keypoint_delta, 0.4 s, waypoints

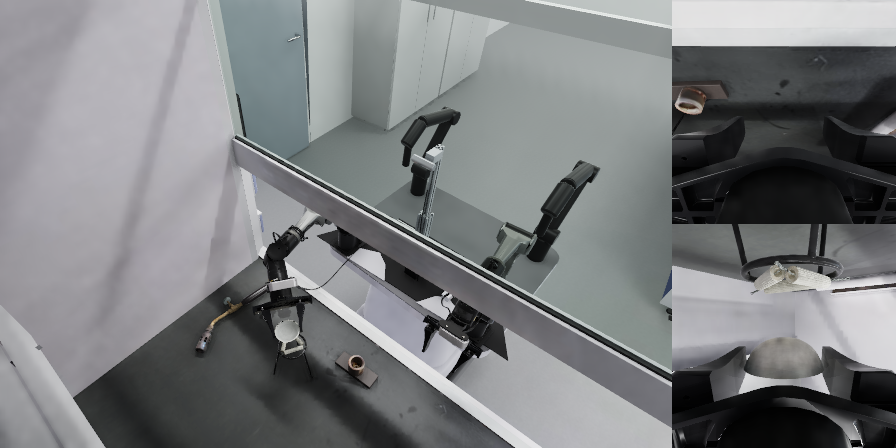R -132 956 593, 23 29 -93, 97 -1 23, 66. L 278 1002 537, -38 81 -44, 75 0 -66, 83. Camera 1155, 0 69 73, 100 0 0

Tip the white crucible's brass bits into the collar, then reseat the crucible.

R499508500509498499497500499 L500501500503500498497499504
